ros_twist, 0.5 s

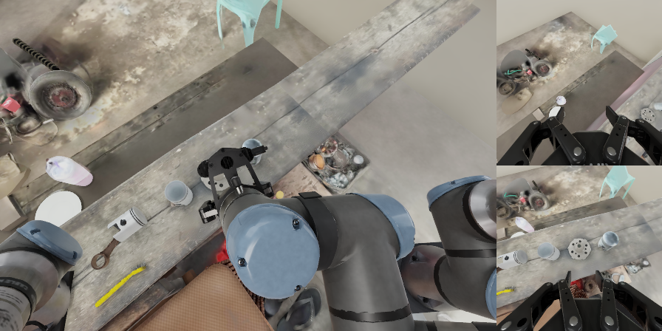R 212 11 152, 36 14 -92, 32 -95 -2, 54. L 375 545 408, 45 -3 -89, -3 -100 2, 87. Camera 110 -5 646, 32 -5 -95, -6 -100 3

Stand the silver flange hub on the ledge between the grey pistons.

finished: true
